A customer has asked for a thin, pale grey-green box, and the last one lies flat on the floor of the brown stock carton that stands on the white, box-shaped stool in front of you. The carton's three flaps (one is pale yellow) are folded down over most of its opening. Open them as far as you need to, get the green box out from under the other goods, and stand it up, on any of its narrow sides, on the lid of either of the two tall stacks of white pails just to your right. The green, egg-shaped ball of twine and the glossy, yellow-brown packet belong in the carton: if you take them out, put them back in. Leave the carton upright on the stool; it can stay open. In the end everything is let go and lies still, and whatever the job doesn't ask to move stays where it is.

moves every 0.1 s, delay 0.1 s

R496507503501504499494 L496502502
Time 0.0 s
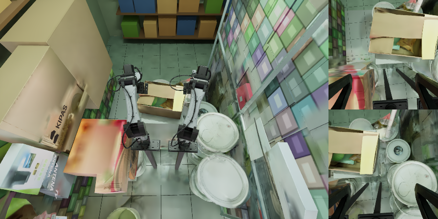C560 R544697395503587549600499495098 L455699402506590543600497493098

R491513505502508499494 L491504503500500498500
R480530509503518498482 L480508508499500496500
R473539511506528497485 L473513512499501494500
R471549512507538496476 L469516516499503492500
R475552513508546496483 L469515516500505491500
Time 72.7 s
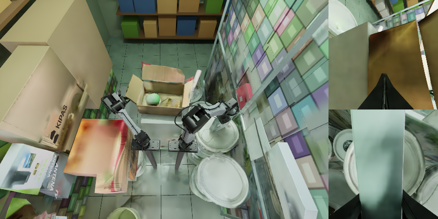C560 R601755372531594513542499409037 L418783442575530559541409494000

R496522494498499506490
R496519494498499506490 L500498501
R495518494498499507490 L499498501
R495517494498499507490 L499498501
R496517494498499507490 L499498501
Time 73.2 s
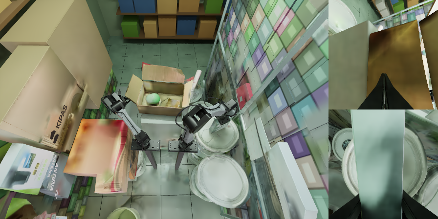C560 R600757372531594513542499409037 L418784442575530559540409495000

R496517494498499507490 L499498501
R496514495498499505490 L499498501
R496508497499499503490 L499498501
R497503499 L499498501
L499498501
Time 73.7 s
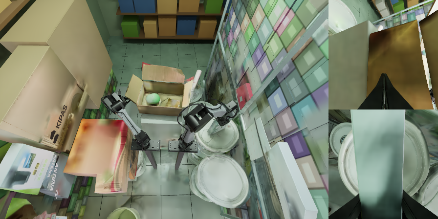C560 R600761371526596512543500410037 L418784442575530559540409495000

L499498501
L499498501
L499498501
R500504500499500501490 L499498501
R500507500 L499498501
R500509501499500502490 L499498501
R500508501 L499498501
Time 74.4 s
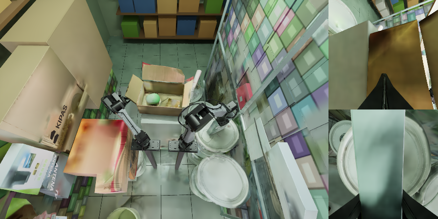C560 R599763370524596511543500410037 L418784442575530559540409495000

R501508502 L499498501
R502506503 L499498501
R500507502 L499498501
R499508501 L499498501
R499507501 L499498501
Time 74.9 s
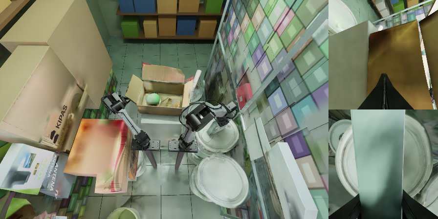C560 R599764371524596511543500410037 L418784442575530559540409495000

R499506501 L499498501
R499506501499500500514 L499498501
R499506501 L499498501
R499506500
R496505499499500501489
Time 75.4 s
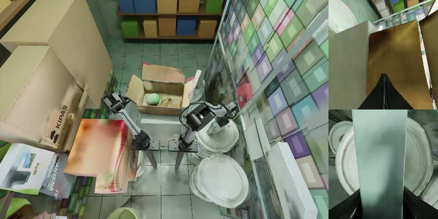C560 R600765371525596512543500410050 L418784442575530559540409495000

R497503499499500501489
R499501500500500500494
hold
hold
hold
R499500500500500500518
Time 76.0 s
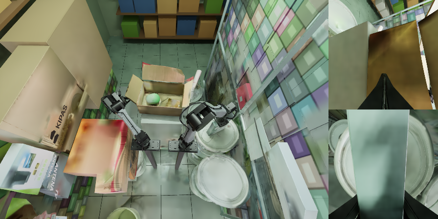C560 R599766371524596511543500410040 L418783442575530559541409494000

R499500500500500501518
R500499500500500500509
hold
hold
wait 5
R501493501500500500520
